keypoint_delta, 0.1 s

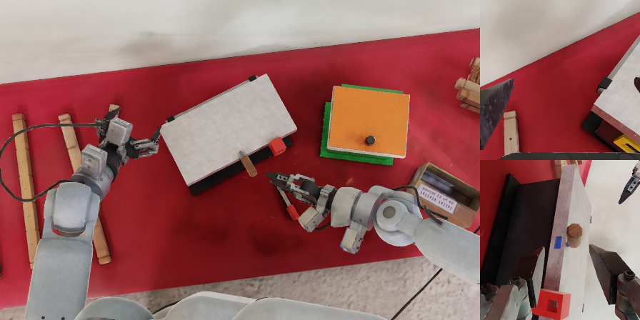R 72 1241 210, -84 38 38, -32 -92 22, 43. L -223 1207 345, 31 57 76, 92 3 -39, 101. Camera 1431, 0 98 20, 100 0 0

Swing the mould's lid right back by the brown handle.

R500491512500505498492497488
